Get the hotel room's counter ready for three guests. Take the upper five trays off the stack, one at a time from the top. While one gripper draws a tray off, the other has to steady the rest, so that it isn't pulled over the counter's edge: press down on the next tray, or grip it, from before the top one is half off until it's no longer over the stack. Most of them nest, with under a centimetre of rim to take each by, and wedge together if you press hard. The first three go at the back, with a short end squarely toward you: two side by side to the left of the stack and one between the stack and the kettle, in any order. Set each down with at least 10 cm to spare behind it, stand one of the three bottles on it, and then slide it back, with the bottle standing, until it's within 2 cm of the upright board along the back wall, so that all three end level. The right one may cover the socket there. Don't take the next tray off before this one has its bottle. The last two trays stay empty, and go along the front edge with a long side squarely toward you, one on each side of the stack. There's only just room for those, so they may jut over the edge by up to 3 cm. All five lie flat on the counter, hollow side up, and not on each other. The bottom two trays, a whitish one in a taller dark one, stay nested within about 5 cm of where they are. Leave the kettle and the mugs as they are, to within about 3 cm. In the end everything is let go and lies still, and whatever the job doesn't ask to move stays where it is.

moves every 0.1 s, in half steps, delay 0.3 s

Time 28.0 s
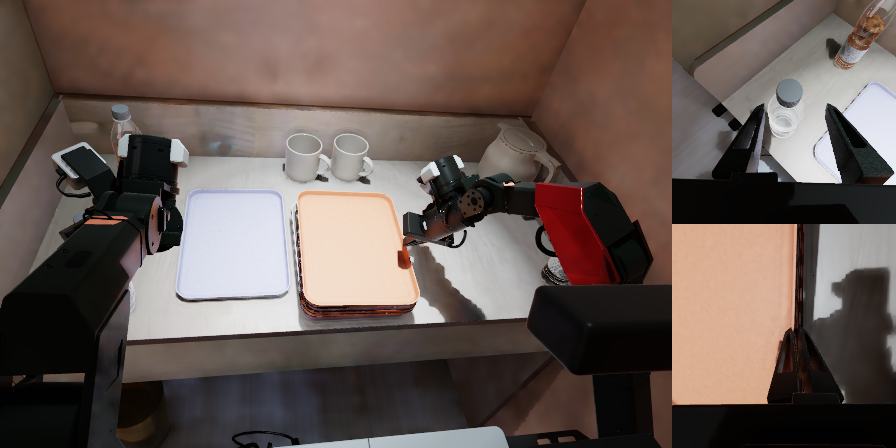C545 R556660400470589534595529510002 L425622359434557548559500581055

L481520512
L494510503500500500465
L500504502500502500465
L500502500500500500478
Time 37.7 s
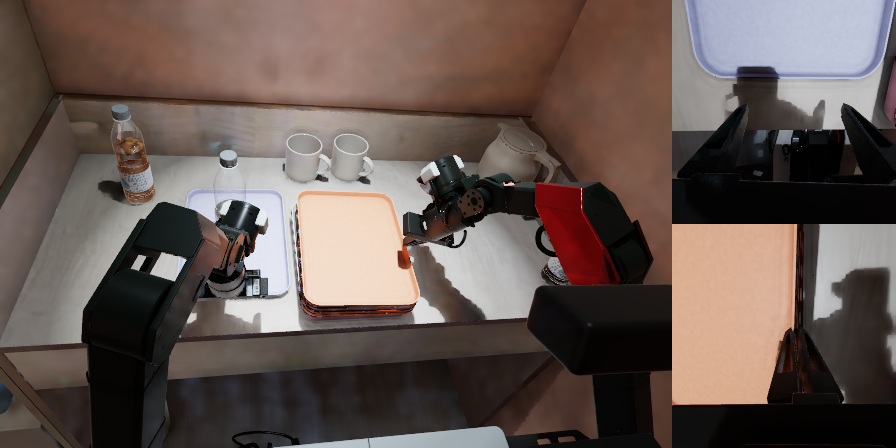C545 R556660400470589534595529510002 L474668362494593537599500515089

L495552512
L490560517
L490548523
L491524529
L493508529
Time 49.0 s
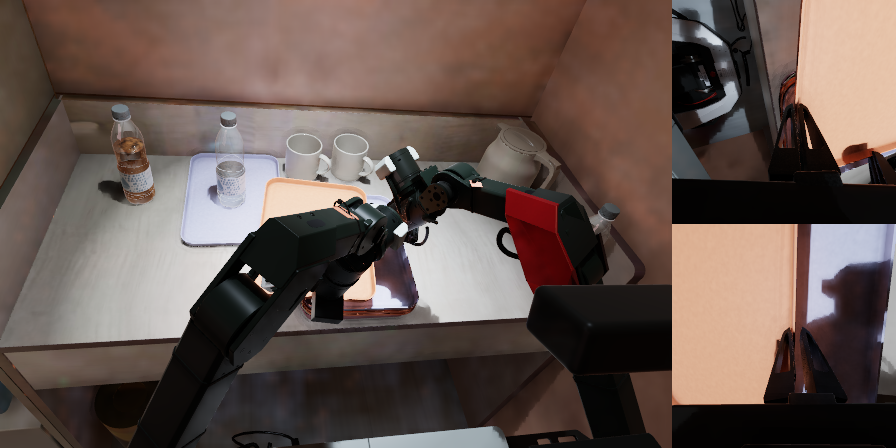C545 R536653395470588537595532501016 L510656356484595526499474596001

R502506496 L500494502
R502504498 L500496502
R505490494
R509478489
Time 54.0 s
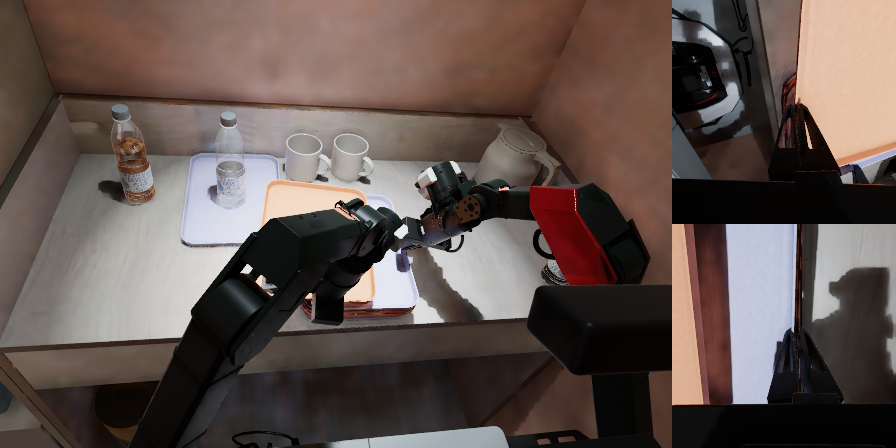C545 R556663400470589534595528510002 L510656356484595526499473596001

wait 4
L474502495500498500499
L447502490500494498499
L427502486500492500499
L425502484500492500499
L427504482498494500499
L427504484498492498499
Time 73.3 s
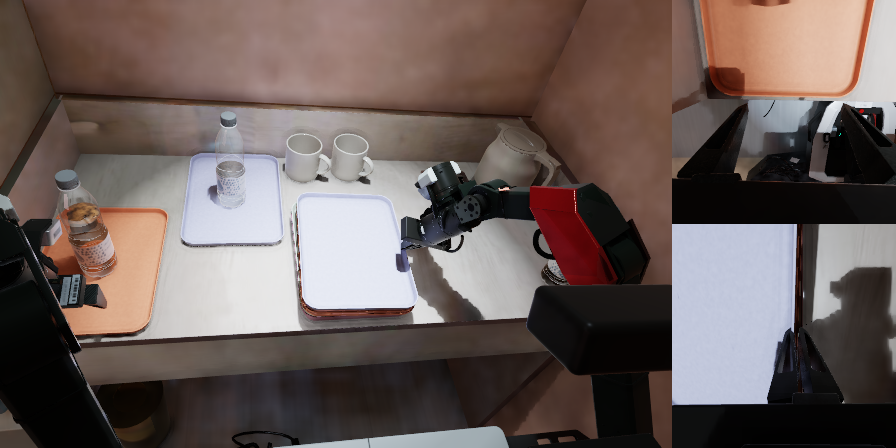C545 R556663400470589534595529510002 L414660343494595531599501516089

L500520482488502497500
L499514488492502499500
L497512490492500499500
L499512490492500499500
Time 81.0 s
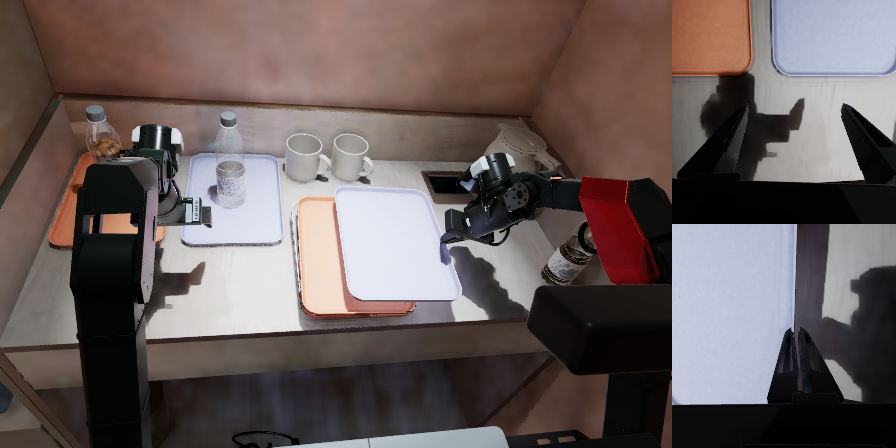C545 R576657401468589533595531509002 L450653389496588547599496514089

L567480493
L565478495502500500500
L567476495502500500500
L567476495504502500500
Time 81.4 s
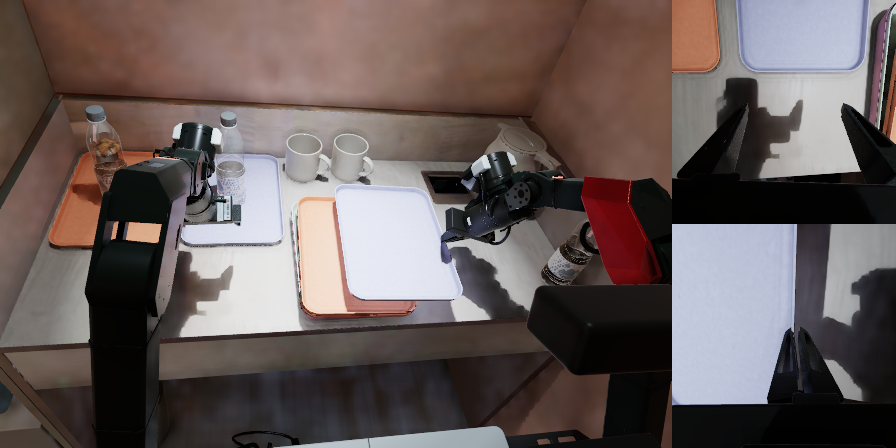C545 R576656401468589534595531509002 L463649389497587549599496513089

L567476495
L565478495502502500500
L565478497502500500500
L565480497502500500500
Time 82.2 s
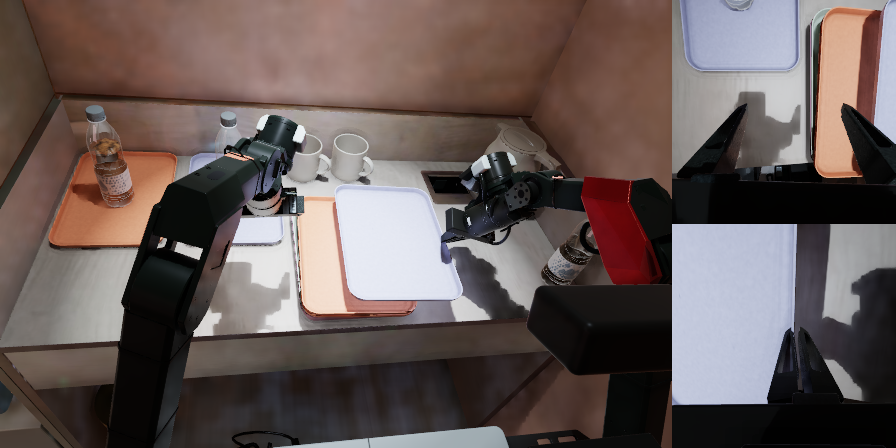C545 R576656401468589534595531509002 L490639389499584555599494512089

L536488498
L530492499502500502500
L528494497
L528494497
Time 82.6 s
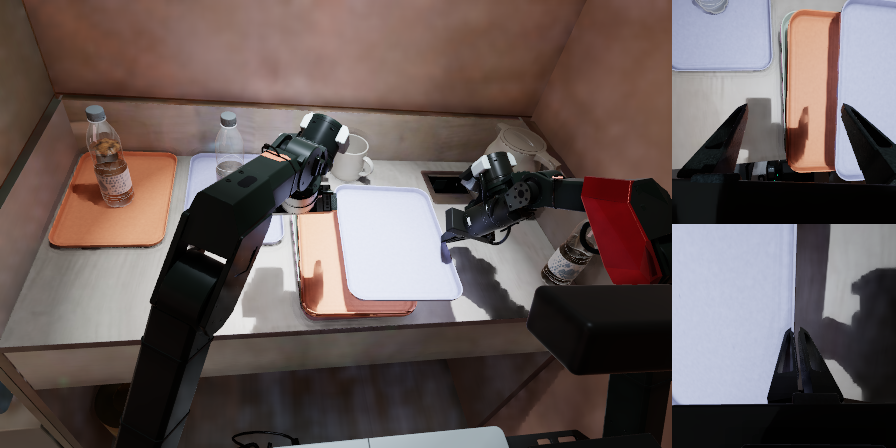C545 R576656401468589534595531509002 L502634389501582557599492510089

L526494497
L512498499
L508500499500498502500
L506500499
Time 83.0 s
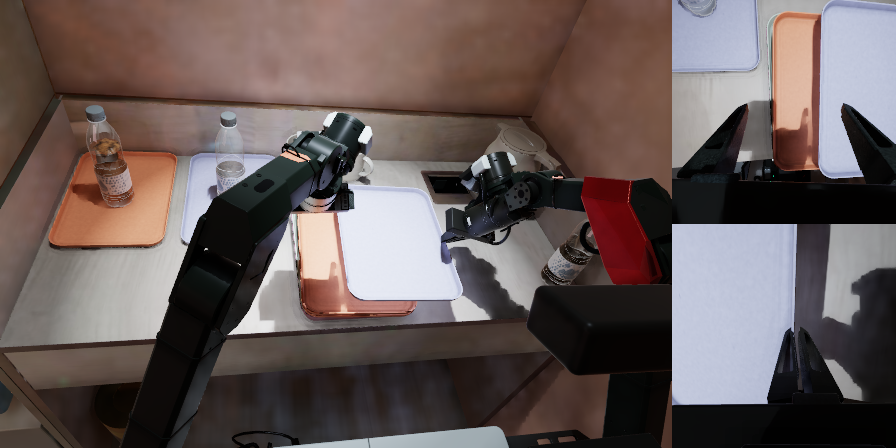C545 R576656401468589534595531509002 L508632388500582557599493511089

L510500497
L510500499500500502500
L510500499
L508500499
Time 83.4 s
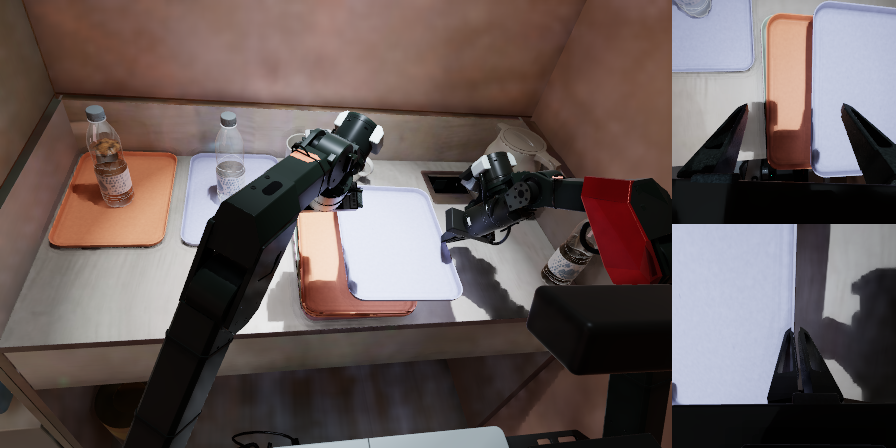C545 R576656401468589534595531509002 L511631388500582558599492511089

L502502498
L498504498
L494506497
L494506497
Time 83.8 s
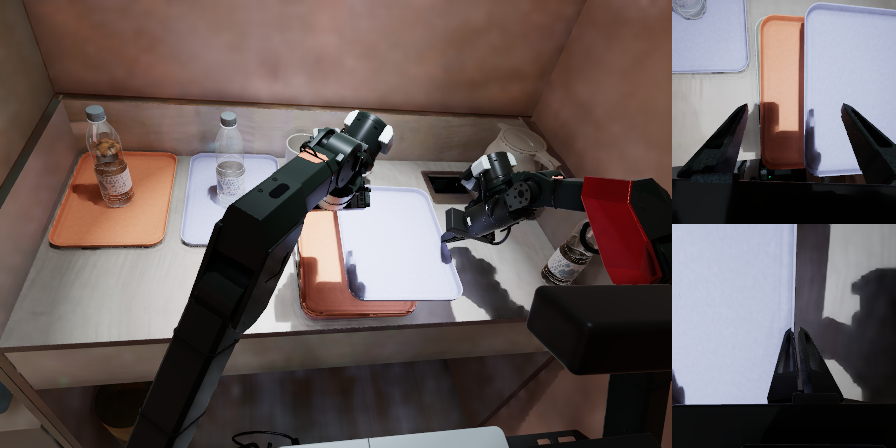C545 R576656401468589534595531509002 L513630388500581558599492510089

L494506497
L494504499
L496504500
L496504500
hold
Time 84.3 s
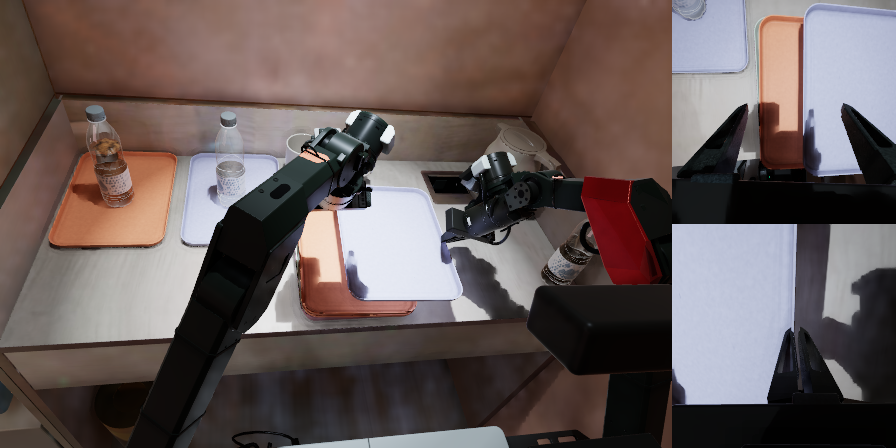C545 R576656401468589534595531509002 L513631388500581558599493511089

hold
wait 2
L492518495511498495460
L483538488519496492460
L472560475523494490460
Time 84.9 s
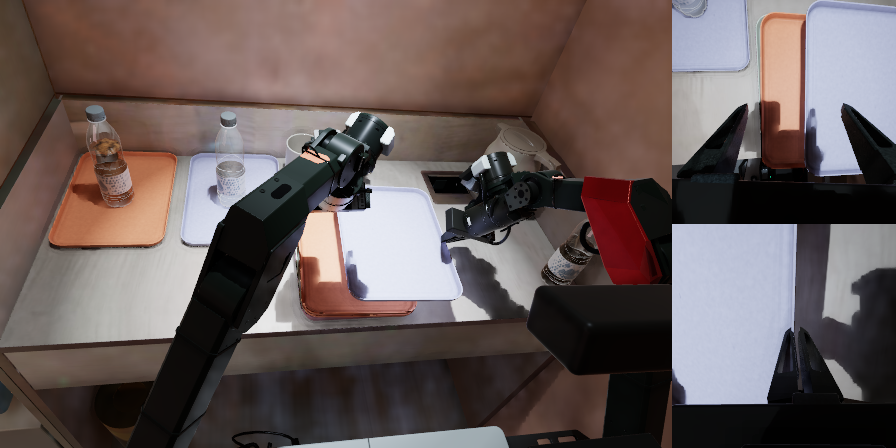C545 R576656401468589534595531509002 L513631388499582558599493511089

L467572472527494491461
L465580470529492489474
L463582466529492489490
L463582466529494489500
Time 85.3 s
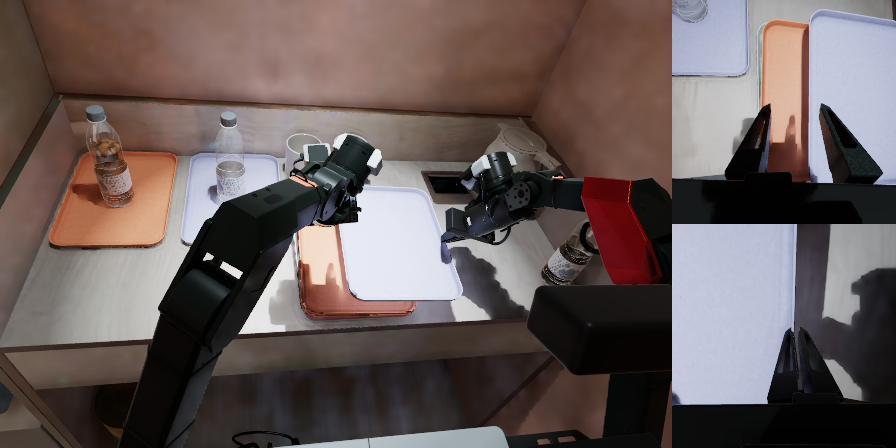C545 R576656401468589534595531509002 L510638388502572570598485512029

L465580466529494489500
L471574485525494491500
L480570500519496494500
L486554503506498499500
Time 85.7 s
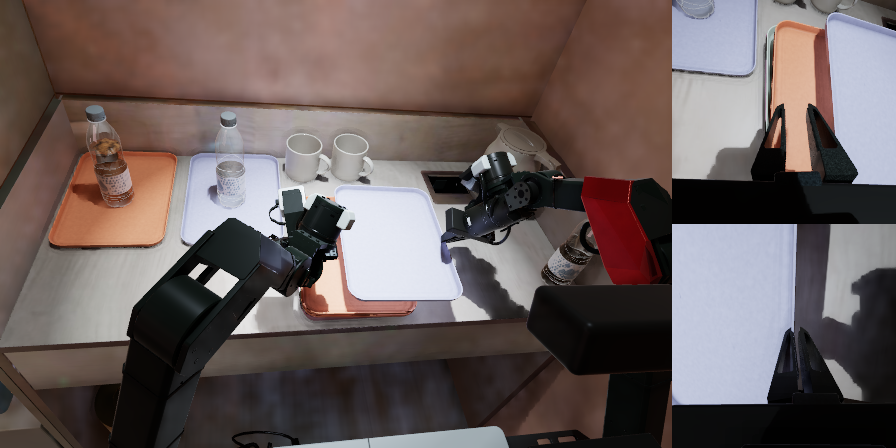C545 R576656401468589534595531509002 L504650384503555583596474513019

L492532515
L497516530
L501512534
L501516526
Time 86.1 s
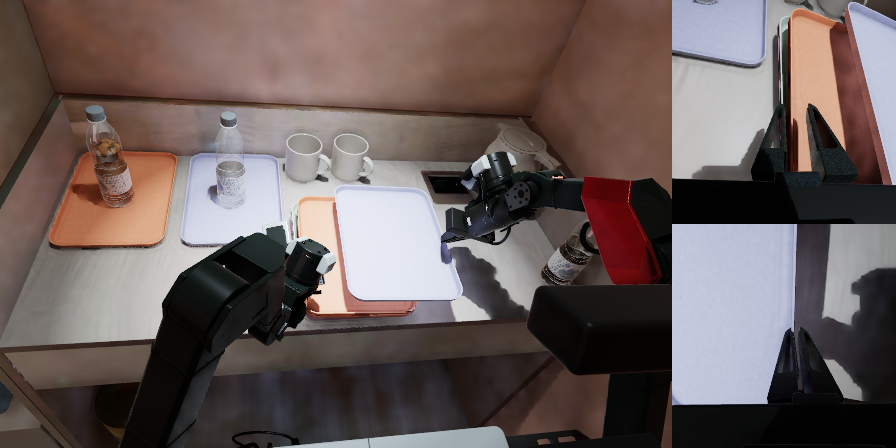C545 R576656401468589534595531509002 L501661384503549587595471513019

L502512522
L502508518
L502508516
L502506516
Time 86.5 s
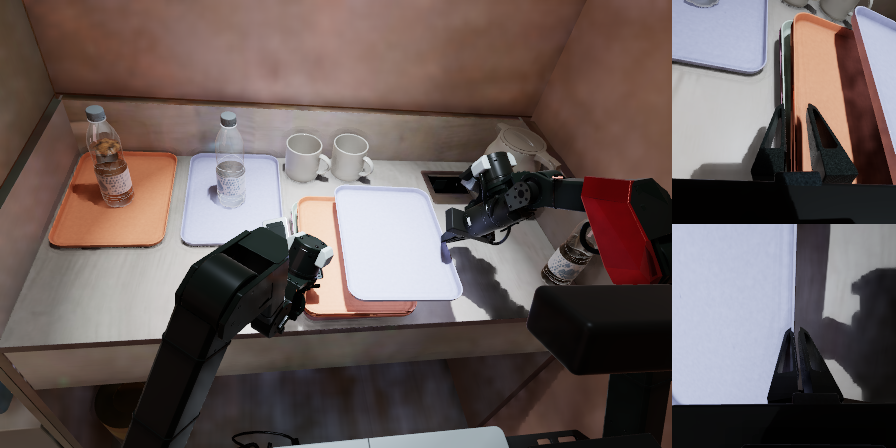C545 R576656401468589534595531509002 L501663389503548588595471513019

L502506516
L503506512
L501504510
L501502506502502500481
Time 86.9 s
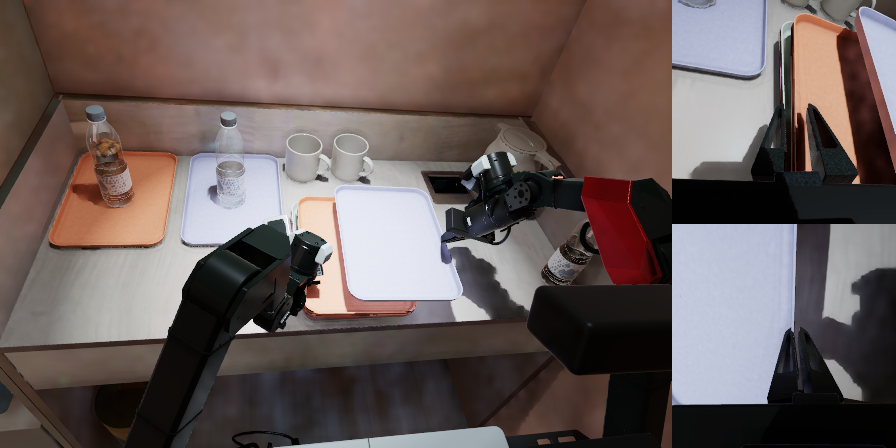C545 R576656401468589534595531509002 L502664392503548588595471513019

L500500504502500500481
L502502500500500500493
hold
hold
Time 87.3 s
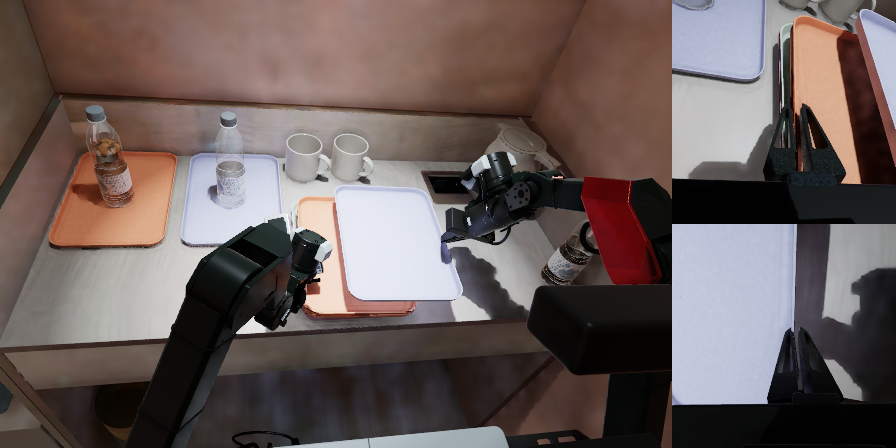C545 R576656401468589534595531509002 L502664393503547588595470513000

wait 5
L500500500500500500518
L500500500500500500518
L500500500500500500513
hold
hold
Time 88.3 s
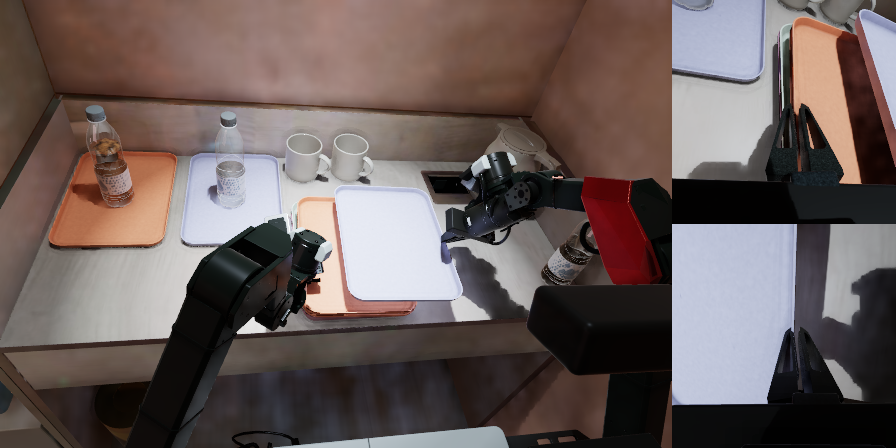C545 R576656401468589534595531509002 L502665393503547588595470513016

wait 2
L500488478
L499478456
L498468441
L500466440
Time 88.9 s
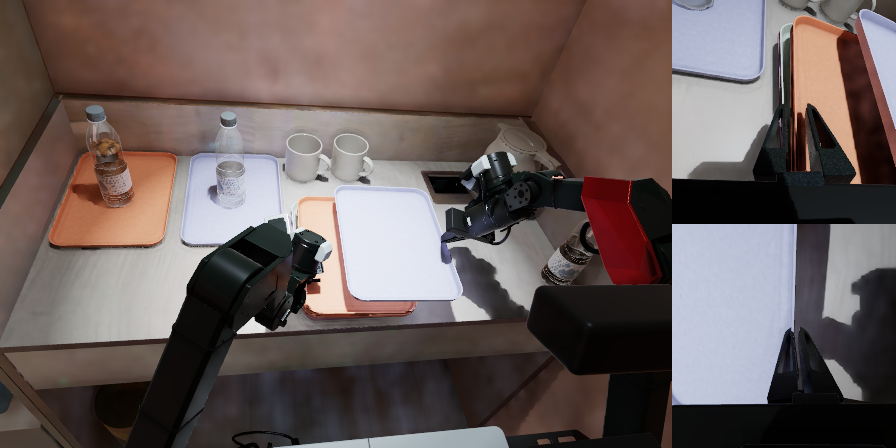C545 R576656401468589534595531509002 L501665393503548588595471513017

L501484472
L502504502
L501518526
L499518532
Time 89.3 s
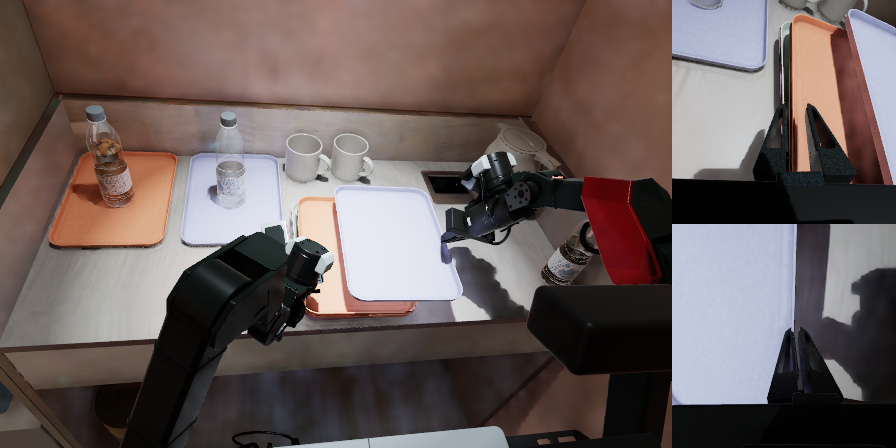C545 R576656401468589534595531509002 L502659383503547588595470512017

L499512532
L501510526
L500504516
L501504512
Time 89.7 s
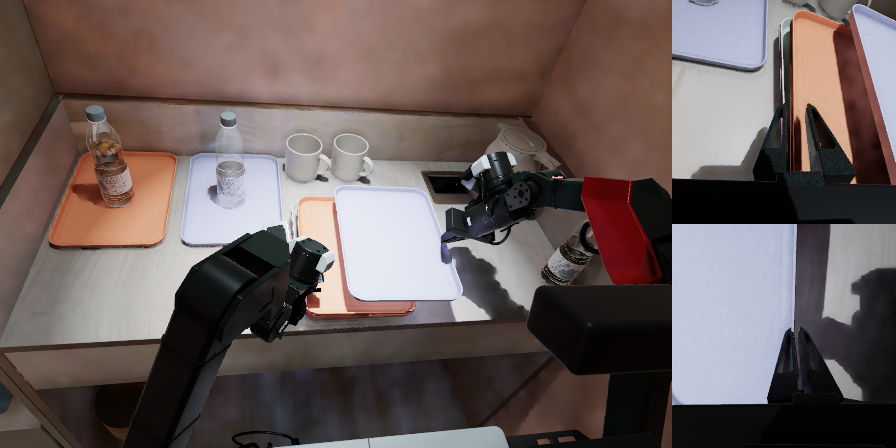C545 R576656401468589534595531509002 L502663388503548588595471513017

L501502514
L500506516
L500506516
L501504512
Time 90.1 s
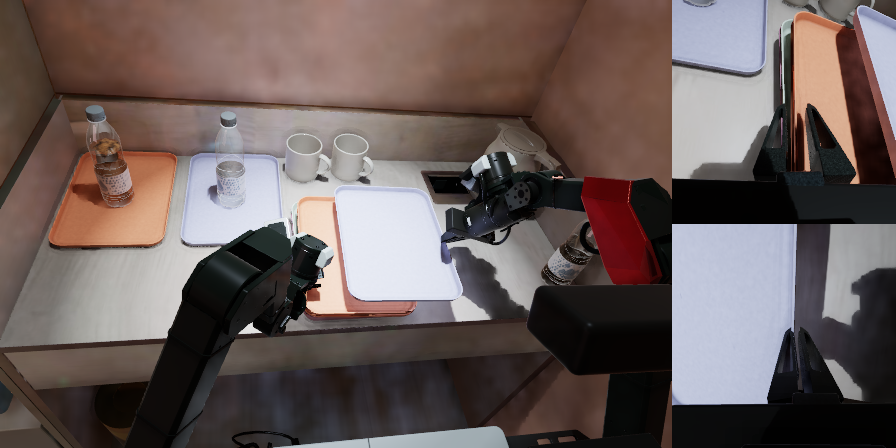C545 R576656401468589534595531509002 L502664391503548588595471513017

L501502510
L501502508
L500502504500502500483
L500500502500502500483
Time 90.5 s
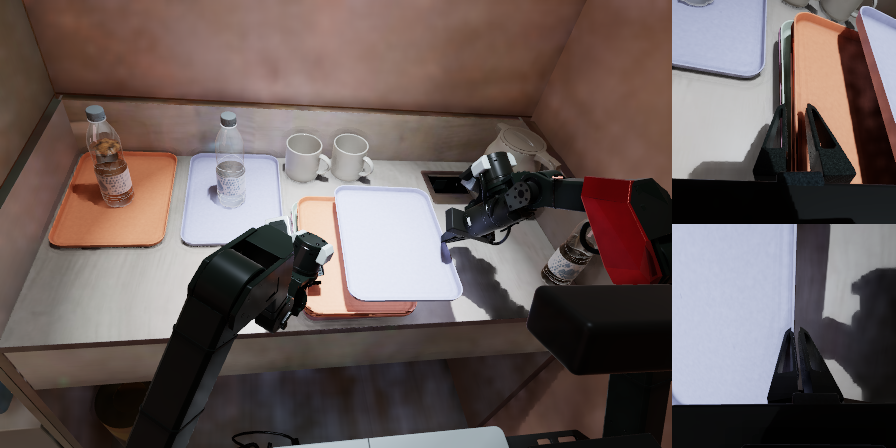C545 R576656401468589534595531509002 L502665393503548588595471513017

L498498502500500500494
L498498502
L498496502
L498496502
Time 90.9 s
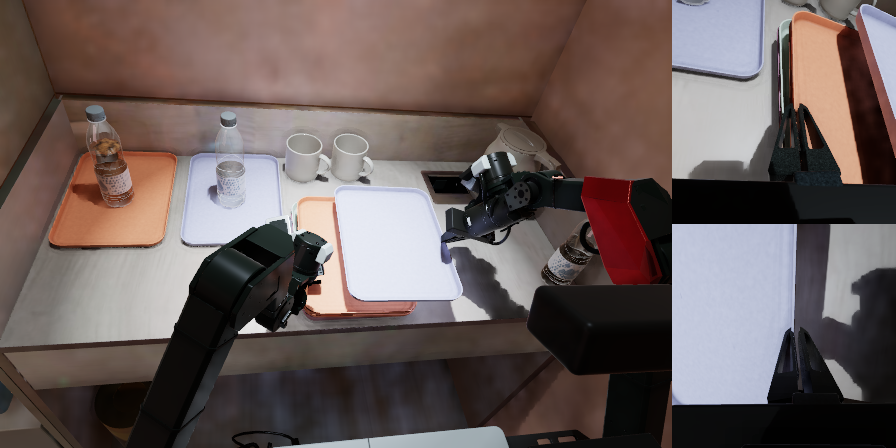C545 R576656401468589534595531509002 L502666393503548588595471512001

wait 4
R525500513
R547502527500498500499
R570504539
R578504544500502502499
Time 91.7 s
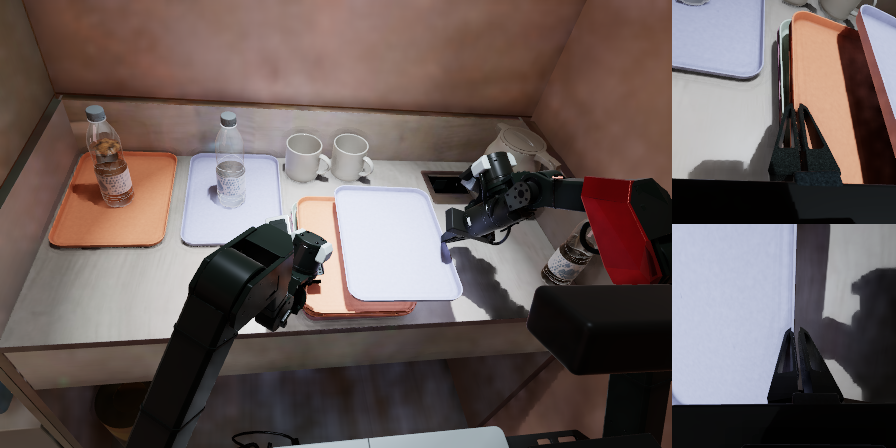C545 R576656401467589533594531511002 L502666393504548588595471512001

R578506542
R578506542
R578508542498502500499
R578508540
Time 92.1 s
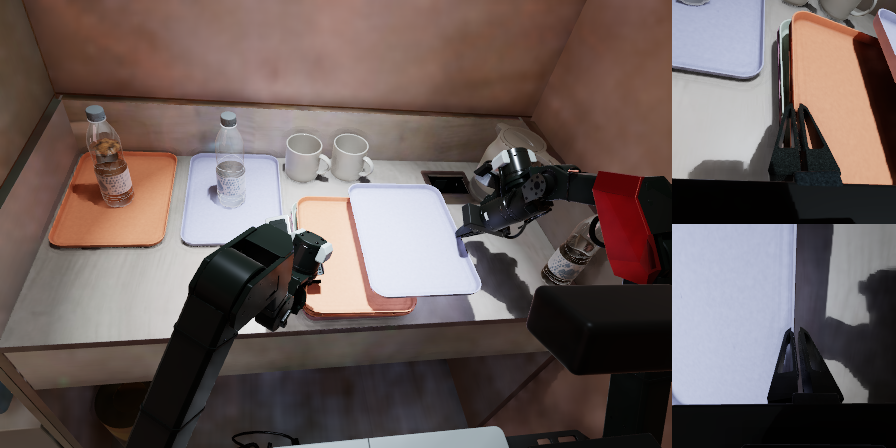C545 R588656408466588532594531513002 L502666393504548588595471512001

R578510542
R578512540
R572526542498502500499
R566538541
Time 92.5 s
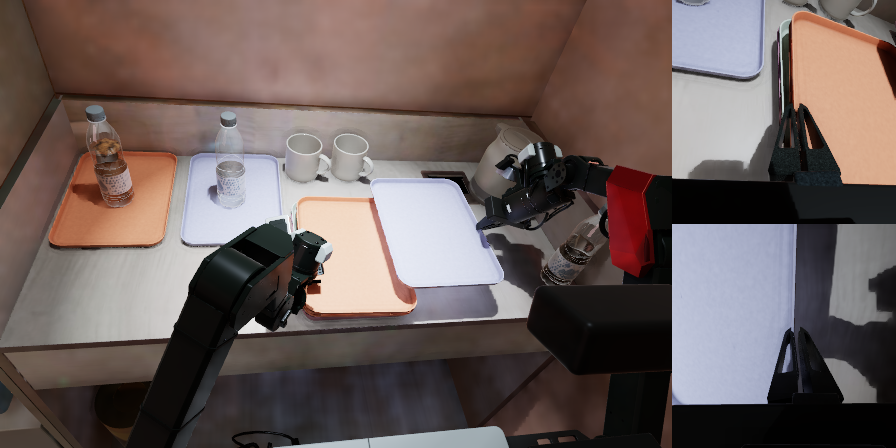C545 R601656415466588532594531514002 L502666393504548588595471512001

R542560537
R523574529
R509562515
R501552508
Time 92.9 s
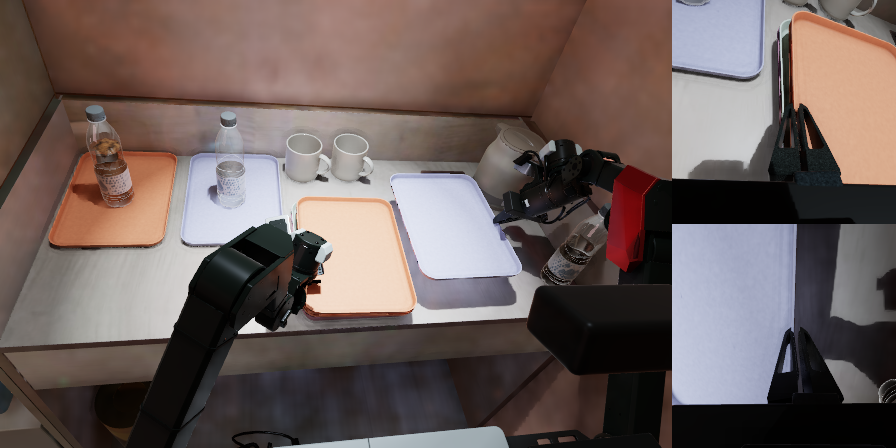C545 R612660422466588534594531514002 L502666393504548588595471512001

R499542508
R499540508
R500536504
R498530502
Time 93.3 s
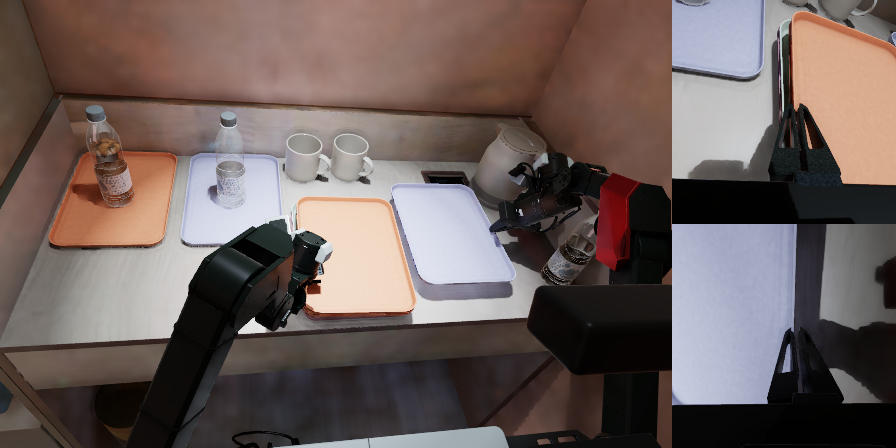C545 R613669425467588533594531513002 L502666393504548588595471512001

R498524500
R498520500
R500520500
R500520498
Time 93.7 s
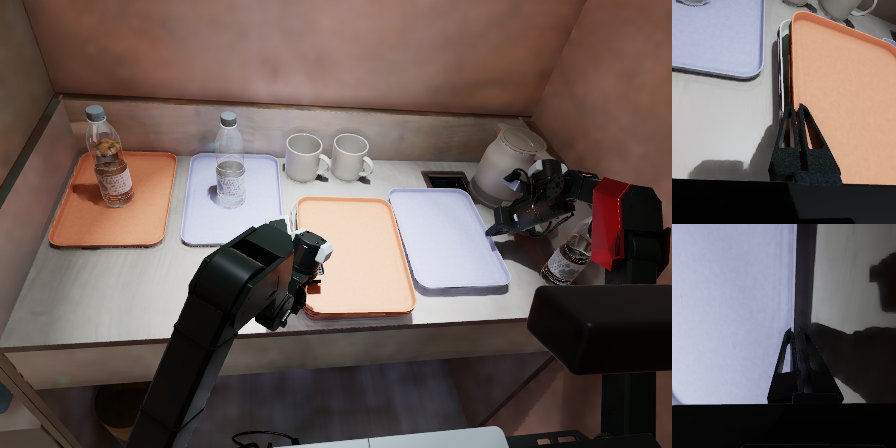C545 R613674426466588533594531513002 L502666393504548588595471512001

R500518498
R498514500
R498510500
R500508500500498500517
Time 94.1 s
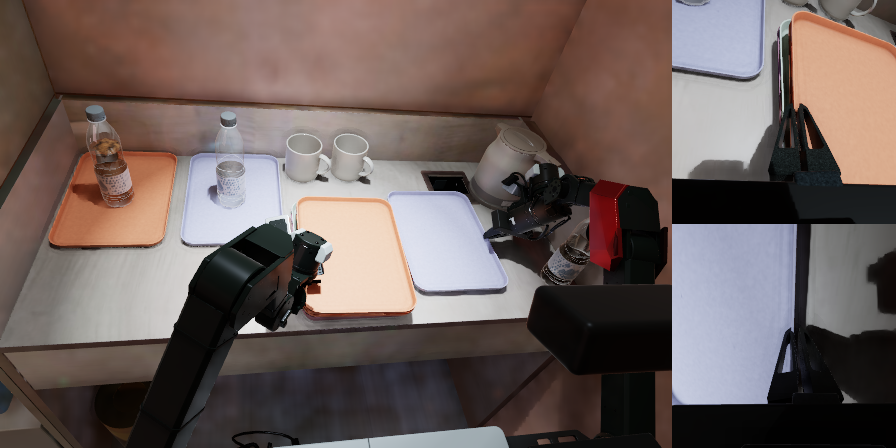C545 R613677426466588533594531513002 L502666393504548588595471512001

R500506500498498500517
R500506500498500500512
R500506498
R502508496
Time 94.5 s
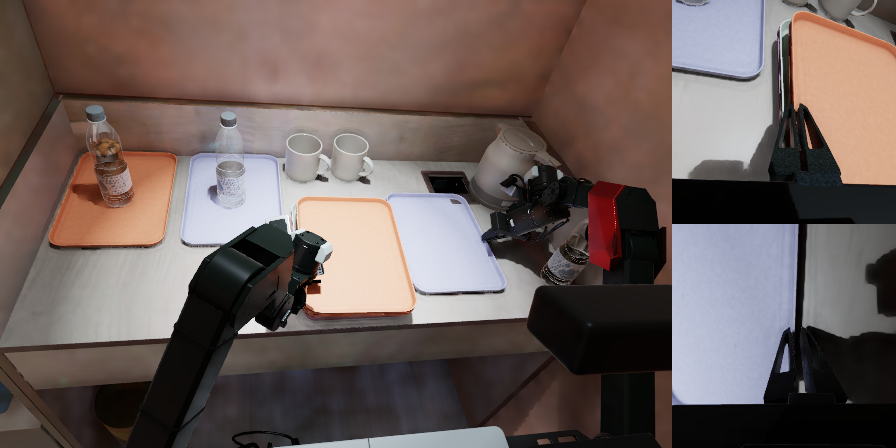C545 R613677426466588532594531514016 L502666393503548588595471512001

R502506498
R500504500
hold
hold
hold
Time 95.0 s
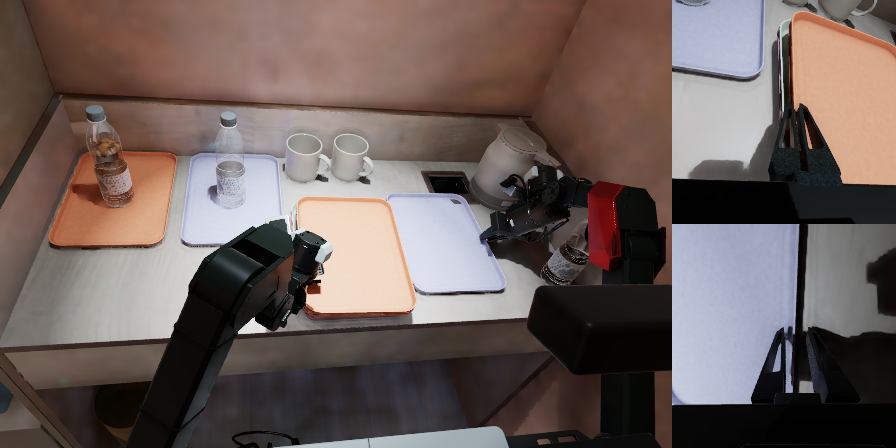C545 R613678426466588532594531514017 L502666393503548588595471512001

hold
R505488494
R509476489
R518450482507508495500
R526426479515518489500
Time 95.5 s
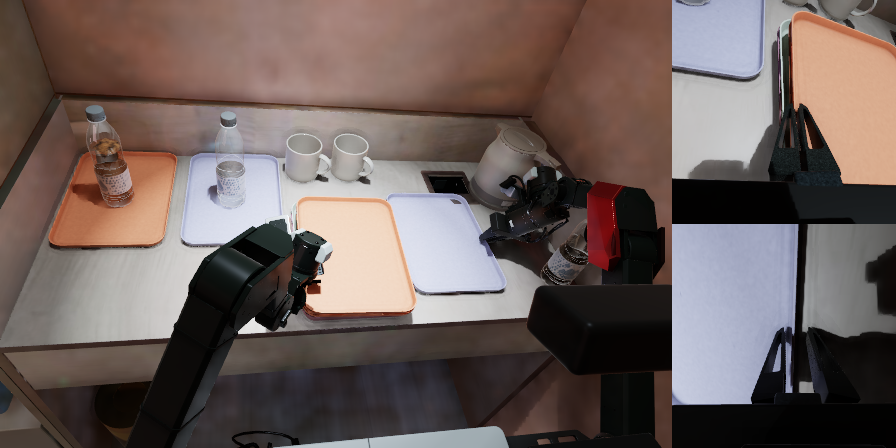C545 R612678425466589531594532513017 L502666393503548588595471512001

R520400462524524486540
R513382451528526485540
R506374442530528483539
R500370440530526483520
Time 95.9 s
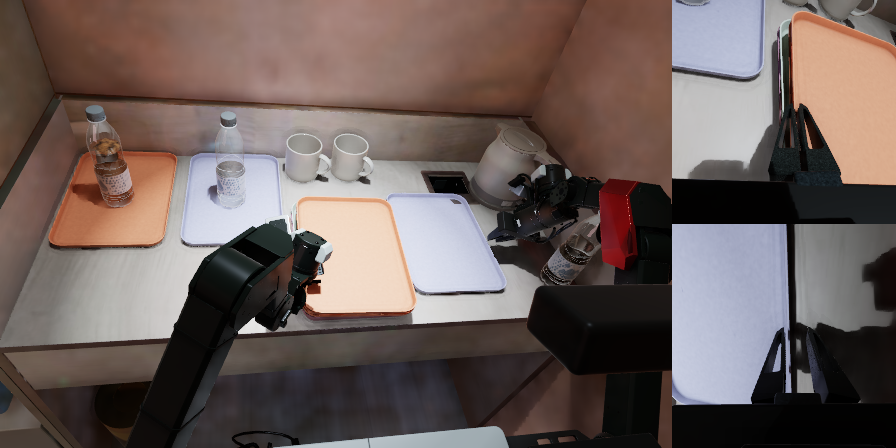C545 R617670421475589539597525504031 L502666393503548588595471512001

R508376441530524483508
R520382444530524483500
R536390447530526483500
R543394450530528483500
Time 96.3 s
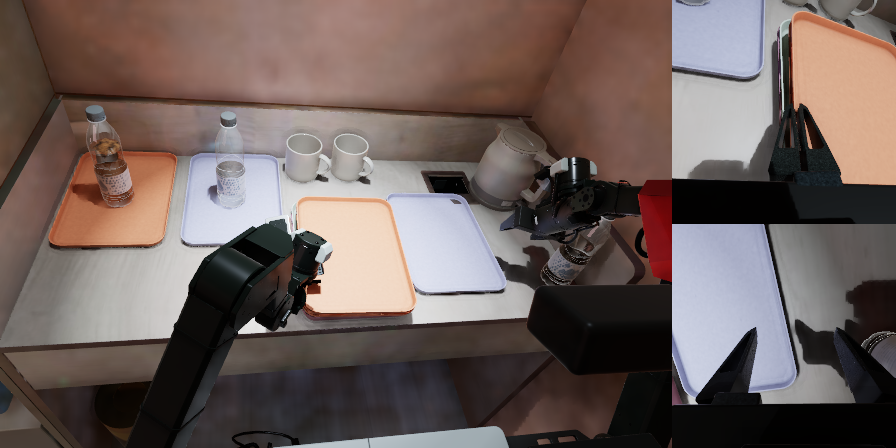C545 R620652410496584554598513487069 L502666393503548588595471512001

R555398453528528485500
R563402456528528485500
R569410459528528485500
R569418459526526485500
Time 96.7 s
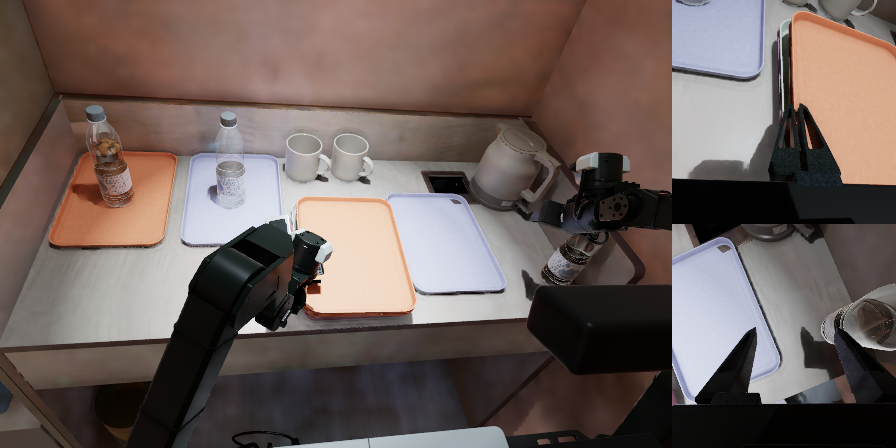C545 R629636401517574565595504470069 L502666393503548588595471512001

R558432466521522488500
R547442473517518492500
R528466483511510495500
R511484491506504499500
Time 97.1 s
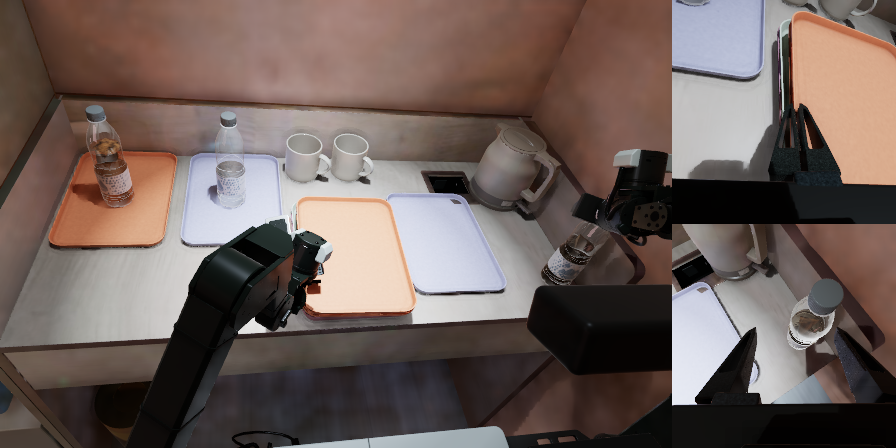C545 R641622394536561570589500454069 L502666393503548588595471512001

R502494496
R502496498
R502496498
R502496498
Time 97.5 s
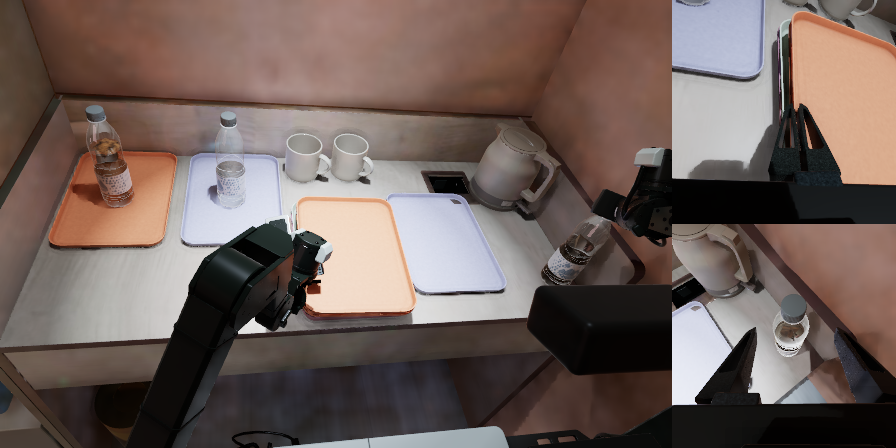C545 R644618392540558571587500451069 L502666393503548588595471512001

hold
hold
hold
hold
hold
